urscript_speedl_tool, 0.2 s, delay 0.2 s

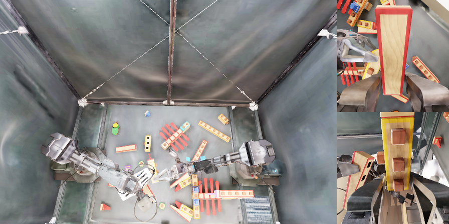R -39 1015 123, -96 -1 -28, 0 100 -5, 30. L -91 938 94, 23 97 4, -76 21 -61, 31. Camera 1235, 2 90 43, 100 -2 0

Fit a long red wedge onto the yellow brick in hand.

speedl(in_tool([0.000, 0.000, 0.000, 0.00, 0.00, 0.00]), a=5) # right
rq_move(255) # right
speedl(in_tool([-0.002, -0.006, -0.002, -0.07, 0.01, -0.32]), a=5) # left
rq_move(255) # left
